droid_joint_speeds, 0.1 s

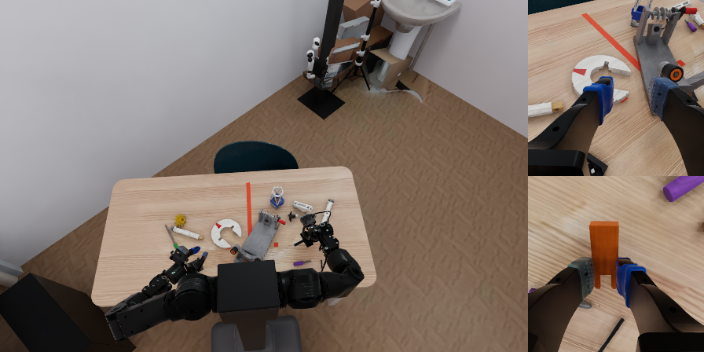R joints 21 52 -37 74 51 14 -48, 262 -244 54, 14 13 -98, 40 -92 -6, 19. L joints 26 -70 26 95 -45 -19 -37, 207 181 175, 70 -65 -30, -64 -75 15, 32. Camera -162 -38 1334, 50 -3 -86, -8 -100 -1

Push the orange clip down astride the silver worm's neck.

[-0.25, 0.09, 0.08, 0.44, 0.01, -0.08, 0.33, 1.00, -0.30, -0.03, 0.00, 0.61, -0.50, 0.36, 1.29, 0.67]
